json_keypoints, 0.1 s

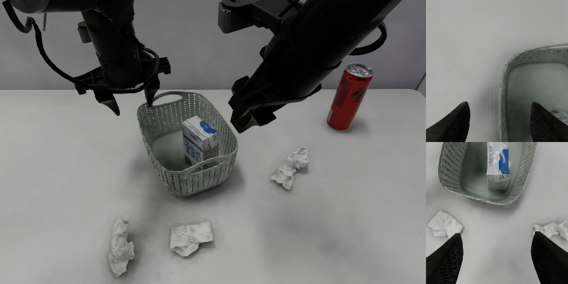R 318 -52 222, 34 29 -89, 66 -75 1, 56. L 440 148 142, 27 6 -96, 37 -93 5, 50. Camera 25 3 448, 72 0 -70, 1 -100 1
{"right": {"points": [277.1, -87.2, 329.1, 293.1, -23.6, 221.7, 343.1, -80.4, 222.2]}, "left": {"points": [407.9, 141.6, 257.2, 453.2, 115.9, 143.6, 427.1, 180.6, 140.0]}}

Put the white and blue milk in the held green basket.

{"right": {"points": [277.1, -87.2, 329.1, 292.9, -23.4, 221.7, 343.3, -80.6, 222.1]}, "left": {"points": [404.5, 138.3, 261.3, 449.1, 110.9, 147.8, 423.7, 176.5, 143.8]}}
